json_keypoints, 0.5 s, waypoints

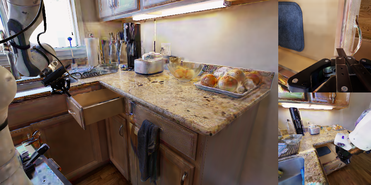R 412 418 -8, 47 -9 -88, -86 16 -48, 0. Camera 3 -484 316, 72 61 -34, 64 -77 -3
{"arm": {"points": [355.3, 428.7, 97.4, 420.4, 416.2, -3.1, 402.9, 419.5, -12.8]}}

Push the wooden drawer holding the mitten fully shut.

{"arm": {"points": [323.1, 440.6, 57.2, 392.8, 425.6, -39.8, 376.1, 429.2, -50.3]}}
